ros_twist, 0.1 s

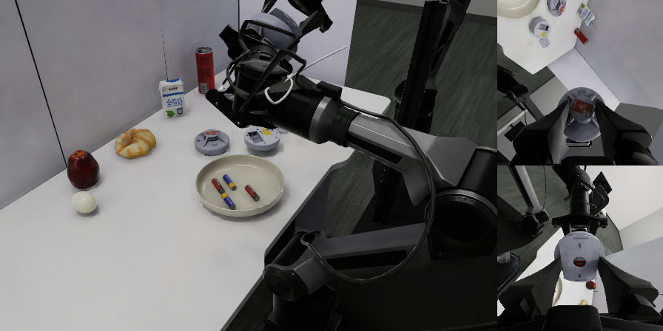R 180 58 411, 5 90 -44, 69 29 67, 60. L 183 119 382, 51 -84 -18, 70 28 66, 42. Camera -159 683 651, 43 -67 -60, -84 -54 -1

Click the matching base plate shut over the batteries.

right_twist: {linear: {x: 0.004, y: 0.008, z: -0.004}, angular: {x: 0.00, y: 0.00, z: 0.00}}
right_gripper: {position: 0.045}
left_twist: {linear: {x: 0.000, y: 0.000, z: 0.000}, angular: {x: 0.00, y: 0.00, z: 0.00}}
left_gripper: {position: 0.020}
